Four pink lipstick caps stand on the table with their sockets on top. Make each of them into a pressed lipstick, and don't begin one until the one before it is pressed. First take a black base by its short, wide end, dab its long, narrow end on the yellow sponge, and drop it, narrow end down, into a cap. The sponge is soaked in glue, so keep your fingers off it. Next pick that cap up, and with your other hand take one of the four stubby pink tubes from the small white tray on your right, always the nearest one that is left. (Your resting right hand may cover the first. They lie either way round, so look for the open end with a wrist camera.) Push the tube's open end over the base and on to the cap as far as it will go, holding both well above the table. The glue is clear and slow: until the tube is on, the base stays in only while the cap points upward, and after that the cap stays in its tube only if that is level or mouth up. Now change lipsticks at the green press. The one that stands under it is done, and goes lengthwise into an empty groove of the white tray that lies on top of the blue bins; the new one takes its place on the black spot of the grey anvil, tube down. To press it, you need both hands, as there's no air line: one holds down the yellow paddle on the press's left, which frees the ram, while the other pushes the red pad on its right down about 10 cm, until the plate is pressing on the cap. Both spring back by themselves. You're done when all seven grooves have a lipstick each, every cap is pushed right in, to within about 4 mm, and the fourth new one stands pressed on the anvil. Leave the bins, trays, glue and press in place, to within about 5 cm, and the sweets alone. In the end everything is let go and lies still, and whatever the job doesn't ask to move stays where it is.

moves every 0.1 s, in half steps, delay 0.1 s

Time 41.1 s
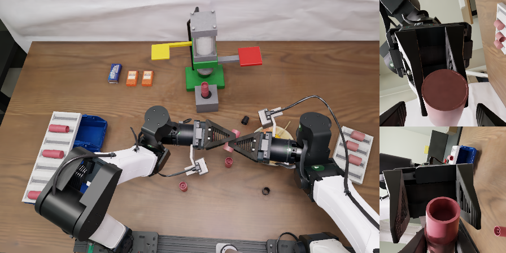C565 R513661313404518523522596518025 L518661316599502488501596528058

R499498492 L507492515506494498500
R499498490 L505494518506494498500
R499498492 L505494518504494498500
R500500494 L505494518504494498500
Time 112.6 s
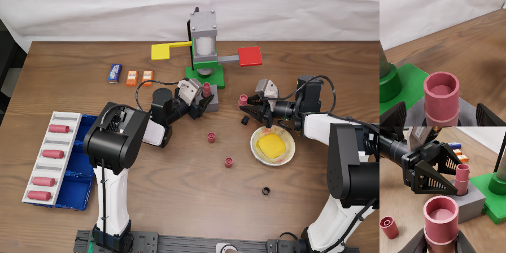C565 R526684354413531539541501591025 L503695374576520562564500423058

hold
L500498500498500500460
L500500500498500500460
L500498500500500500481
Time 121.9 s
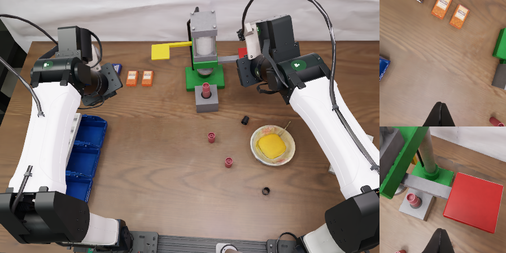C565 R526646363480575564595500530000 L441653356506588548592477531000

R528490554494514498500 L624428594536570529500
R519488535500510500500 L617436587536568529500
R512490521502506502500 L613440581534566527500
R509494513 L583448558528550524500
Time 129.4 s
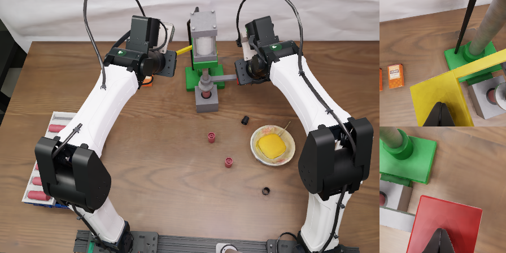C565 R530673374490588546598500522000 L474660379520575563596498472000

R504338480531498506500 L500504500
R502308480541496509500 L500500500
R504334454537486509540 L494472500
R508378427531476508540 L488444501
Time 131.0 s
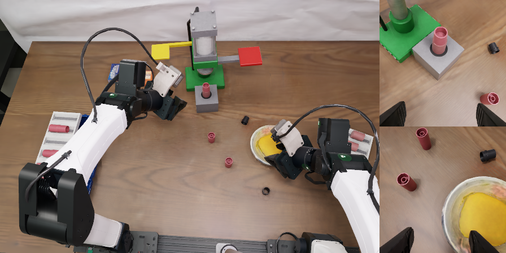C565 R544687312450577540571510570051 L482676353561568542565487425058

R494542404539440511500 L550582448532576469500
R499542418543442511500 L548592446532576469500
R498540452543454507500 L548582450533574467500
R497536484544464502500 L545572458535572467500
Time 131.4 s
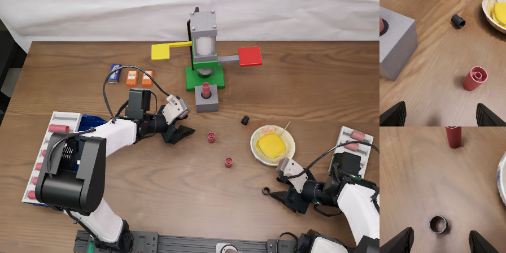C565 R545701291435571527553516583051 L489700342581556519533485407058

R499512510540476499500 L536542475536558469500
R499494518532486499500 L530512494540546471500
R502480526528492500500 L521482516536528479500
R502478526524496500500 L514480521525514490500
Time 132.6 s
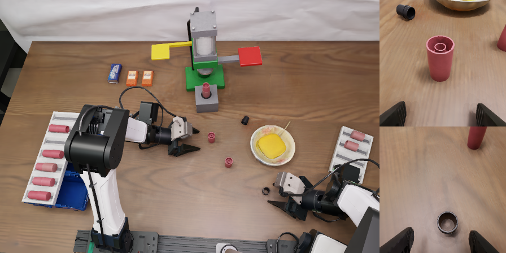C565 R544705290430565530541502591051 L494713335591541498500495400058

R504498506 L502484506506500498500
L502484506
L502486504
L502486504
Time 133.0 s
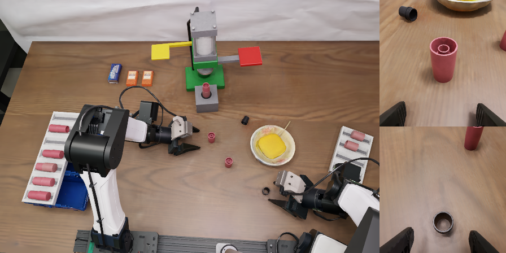C565 R544704291431565531541501591051 L494713335591541499500497400058

L502486504
L502490502
L500494500
L500498498
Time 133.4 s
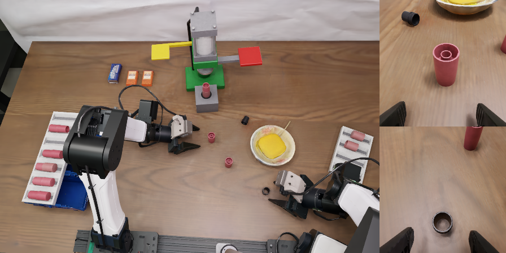C565 R544704291431565531541500591051 L494711336591541500500499400058

hold
R491508507504500498500
R481512514506498498500
R471518508500500500500
R461524493492502505500
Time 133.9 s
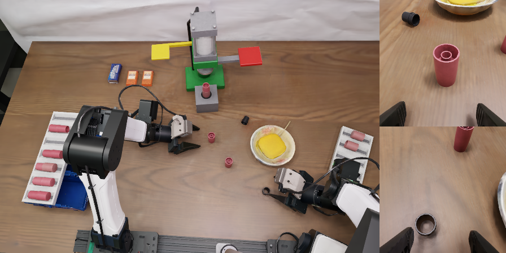C565 R545705295433565536540491591051 L494711336591540500500499400058

R468526480483504509500
R475528468475506510500
R483526467477504508500
R487524469482502503500
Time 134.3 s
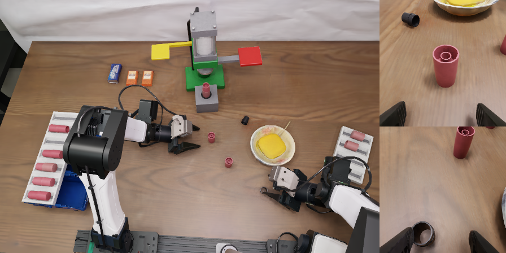C565 R541706296431564535541494591051 L494711336592540500500499400058

R490518475488500501500
R490516477490500501500
R490516479490500501500
R490516479490500501500
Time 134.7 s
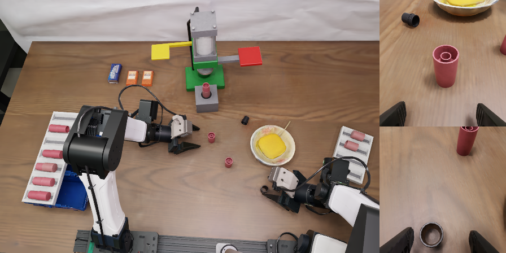C565 R541707295431564534541496591051 L494711336592540499500499400058

R493512483492500501500
R495506488
R498504494
hold
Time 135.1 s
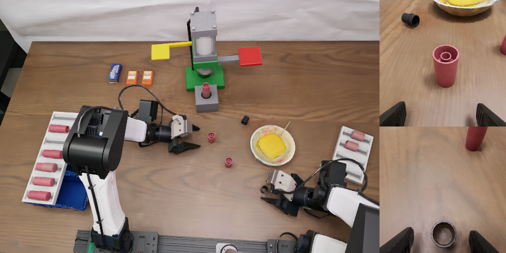C565 R540709293431565531541500591051 L494711336592540499500499400058

hold
hold
R496498502
R495498506
R493496509
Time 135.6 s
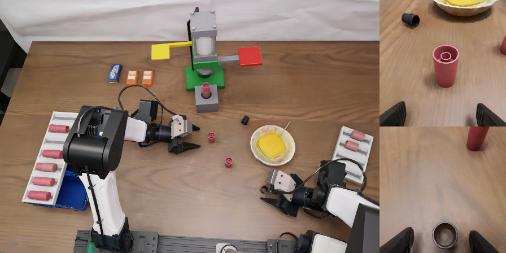C565 R540709293431565531541500591051 L494711336592540499500499400058

R493496507
R496496504
R500496504
R502496504
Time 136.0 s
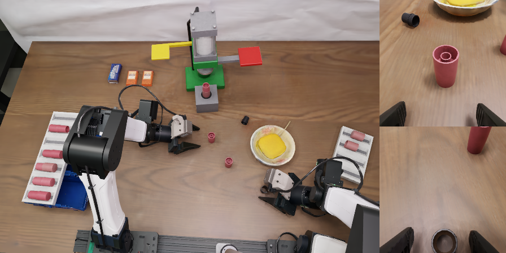C565 R538709294431565530541501591051 L494711336592540499500499400058

R502496506
R502496504
R502496504
R500496504
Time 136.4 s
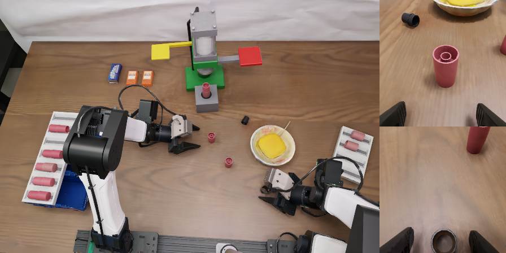C565 R538709294431565531541501591051 L494711336592540499500499400058

hold
hold
hold
hold
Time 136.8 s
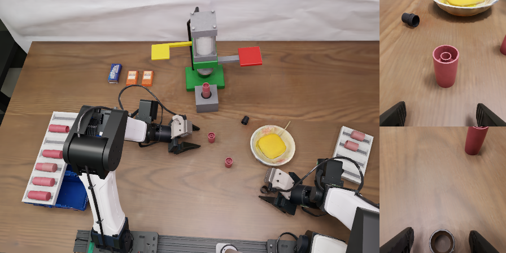C565 R539708294431565531541500591051 L494711336592540499500499400058

R500500500500500500461
R500500500500500500461
R500500500500500500482
R500500500500500500494
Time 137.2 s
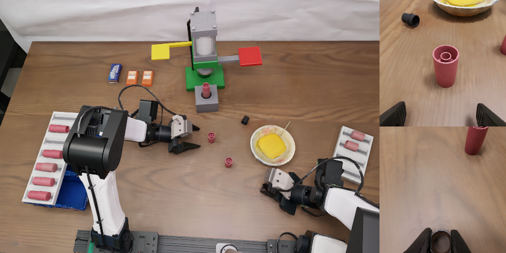C565 R539708294431565531541500591019 L494711336592540499500499400058

R500500500500500500494
R500500500500500500494
R500500500500500500504
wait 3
R503486512510500497500
R508472523522500494500
R508450523523500492500
R505434518518500495500
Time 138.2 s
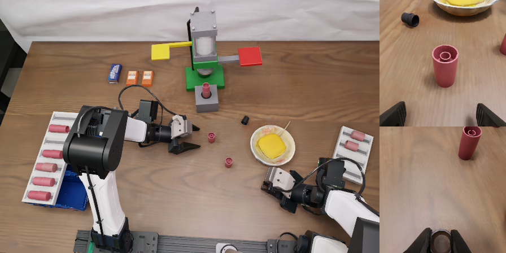C565 R539706296433565536541493591019 L494711336592540499500499400058

R505446516512500497500
R506460522510500497500
R503480512
R503486510
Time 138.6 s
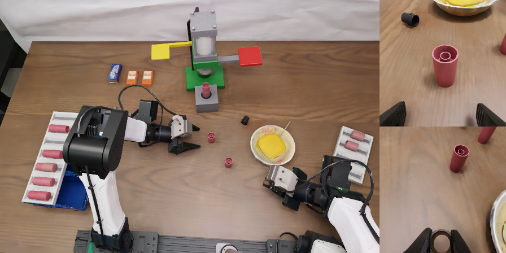C565 R539699297434564540541487590019 L494711336592540499500499400058

R503488512
R503488512
R503488510
R503488510
R503492508
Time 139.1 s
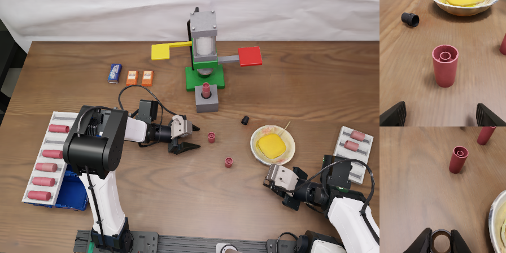C565 R540698297434564540541486590019 L494711336592540499500499400058

R502496504
hold
hold
hold
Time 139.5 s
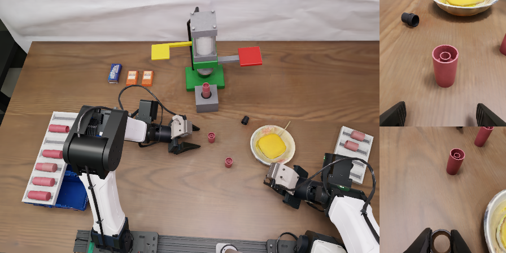C565 R540697298434563540541486590019 L494711336592540499500499400058

R505498516500504500500
R509494531498508500500
R520488573496522498500
R527484608494532496500
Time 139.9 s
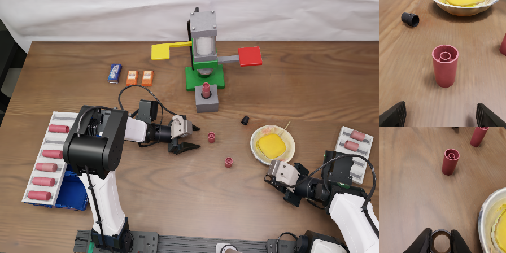C565 R541697302435563542543485589019 L494711336592540499500499400058

R535490634486544499500
R542502641480554500500
R537526615476550502500
R533544588474544502500
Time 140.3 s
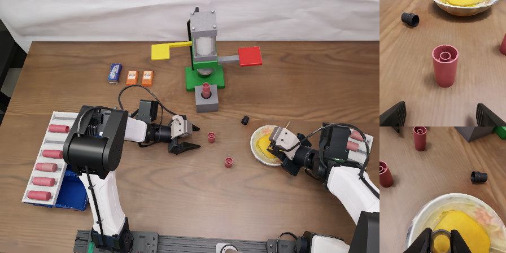C565 R545694324445565552558484580019 L494711336592540499500499400058

R521558538472530502500
R511560509474518502500
R504550494480510502500
R502542494484506501500
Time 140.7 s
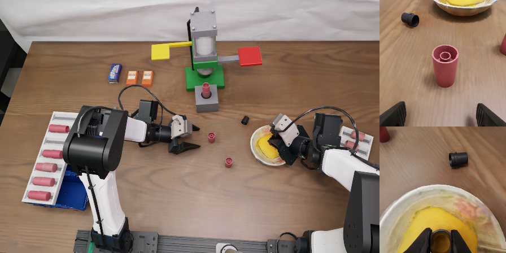C565 R548702331451572550569496572019 L494711336592540499500499400058

R500532494488502499500
R501534490488502499500
R501532488490502497500
R503532486490502497500
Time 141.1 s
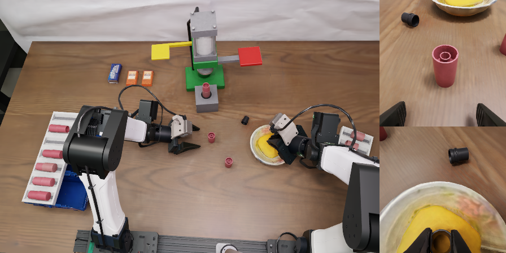C565 R548704331450572548569499572019 L494711336592540499500499400058

R503516490496502496500
R504500496502502494500
R492470505511498493500
R479438514521494492500
R431432516518476499500
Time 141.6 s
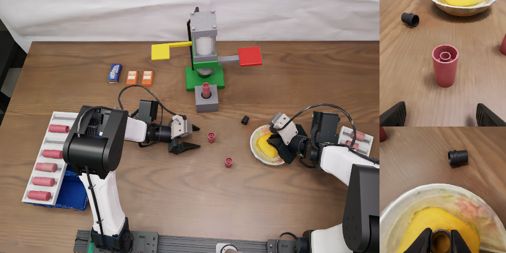C565 R547702332451572550569497573019 L494711336592540499500499400058

R389442517508460505500
R357466516501448510500
R343484513495444512500
R352502504491446513500
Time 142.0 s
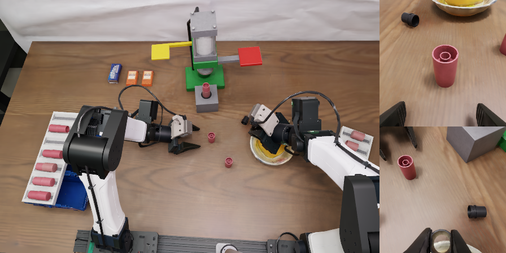C565 R529693336440569541551494586019 L494711336592540499500499400058

R368502503493450513500
R410500501497464510500
R442500499501476508500
R474502496500486506500
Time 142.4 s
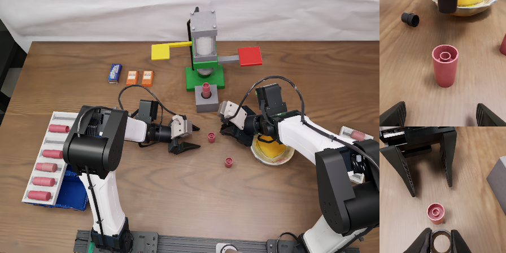C565 R510693337429567523530500595019 L494711336592540499500499400058

R486504495500490504500
R492504495498494502500
R494504495
R494504495
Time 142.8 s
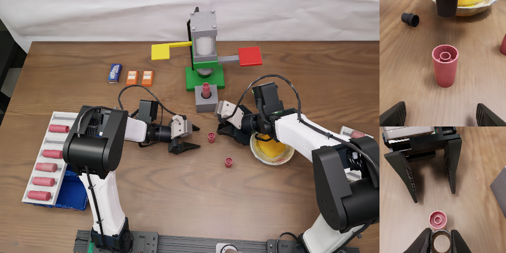C565 R508693337428566521527500596019 L494711336592540499500499400058

R492504495
R494504495
R496504496
hold
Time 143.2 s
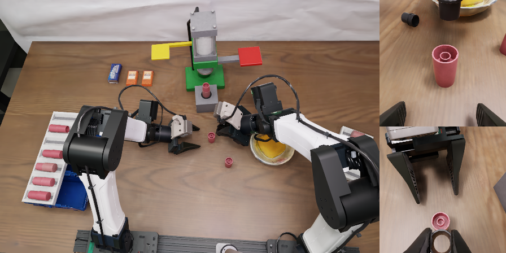C565 R507693337427566519526500597019 L494711336592540499500499400058

hold
hold
hold
R486498505506500502500
R475496510510500503500
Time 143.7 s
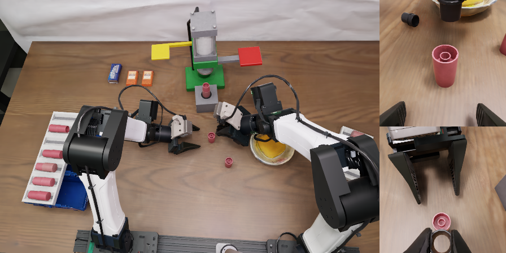C565 R507693337427565519525500597019 L494711336592540499500499400058

R467502509508500503500
R470512504502504502500
R484526499496506498500
R500536494490508495500
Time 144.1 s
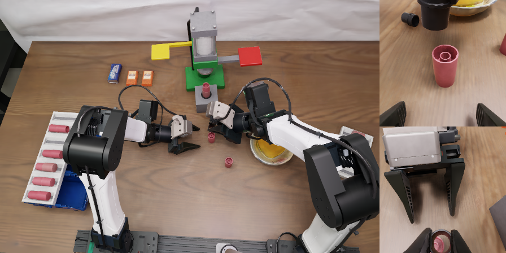C565 R500691339424561522522493597019 L494711336592540499500499400058

R510536495489508493500
R510528497492508495500
R510518497496506494500
R510514497496506496500
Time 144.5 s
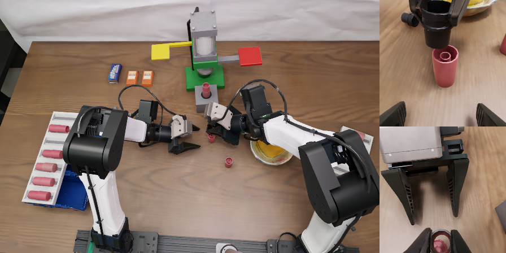C565 R500694339424562521523495597019 L494711336592540499500499400058

R508514497496506496500
R510514497496506496500
R508514497496506496500
R508512495
R506508496
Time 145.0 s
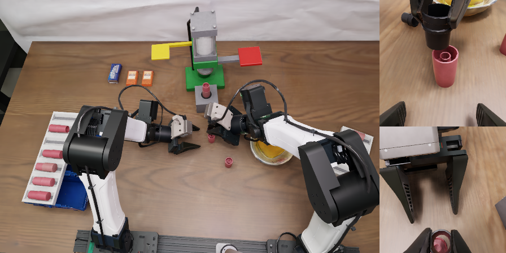C565 R500695339426563521524496597019 L494711336592540499500499400058

R504504498
hold
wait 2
R500508498498500500500
R502516498496500498500
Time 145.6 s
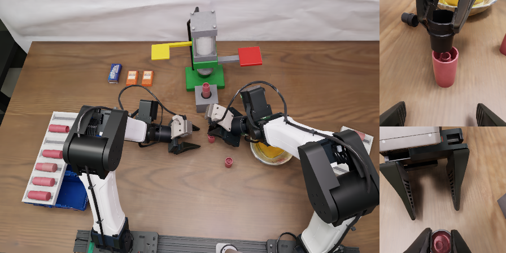C565 R501696338426564521525497597019 L494711336592540499500499400058

R502524496494500496500
R502530494492498497500
R502524494494498498500
R500516496
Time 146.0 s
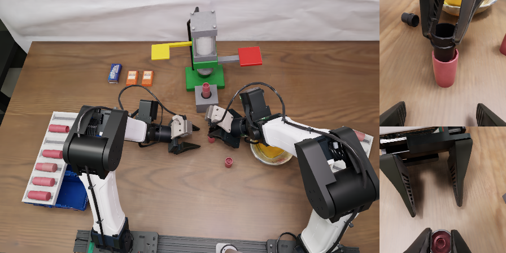C565 R501699338427566520526500597019 L494711336592540499500499400058

R500506498
hold
hold
hold
hold
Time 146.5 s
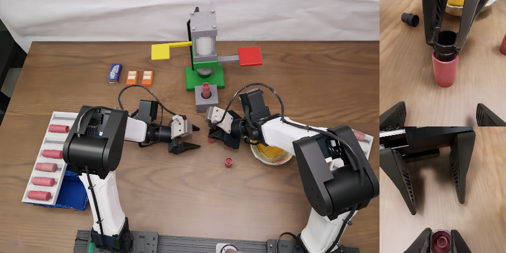C565 R501701337427566519526501597019 L494711336592540499500499400058

hold
hold
hold
R498498500500500500528
R498498498500500500528
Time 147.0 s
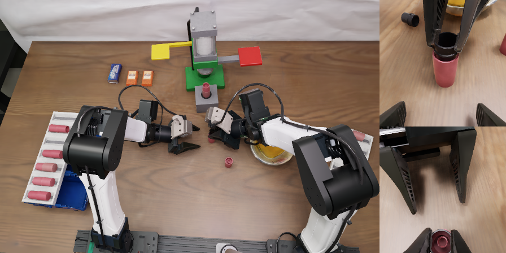C565 R501701337427566518525501597025 L494711336592540499500499400058

R500498500500500500515
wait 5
R498482504504500502500
R498468506508500503500
R509442507512500503500
R519418507514500505500
